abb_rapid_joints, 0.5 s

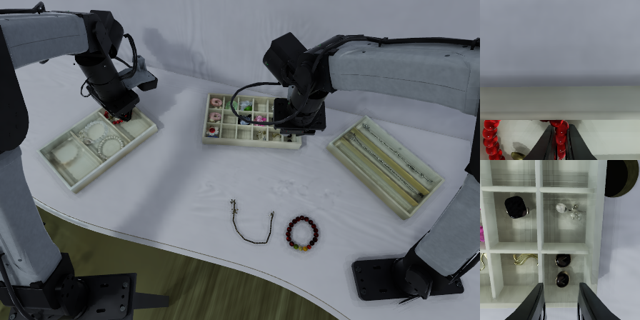R joints 32 108 74 -49 6 38, 319 -128 49, 16 -3 -99, -10 -100 1, 24. L joints -7 123 88 -55 0 39, 401 263 19, 2 0 -100, -72 -70 -2, 10. Camera -22 31 593, 45 -6 -89, -6 -100 3
T_ROB_R: MoveAbsJ [32.3,108.0,73.6,-48.5,6.1,37.7], vmax, fine, tool0;
T_ROB_R: g_MoveTo 24.2;
T_ROB_L: MoveAbsJ [-7.0,122.7,88.3,-54.5,-0.4,38.8], vmax, fine, tool0;
T_ROB_L: g_MoveTo 9.6;

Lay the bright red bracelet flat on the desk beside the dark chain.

T_ROB_R: g_MoveTo 24.5;
T_ROB_L: MoveAbsJ [-7.0,122.6,98.8,-67.2,-0.3,38.9], vmax, fine, tool0;
T_ROB_L: g_MoveTo 0.1;
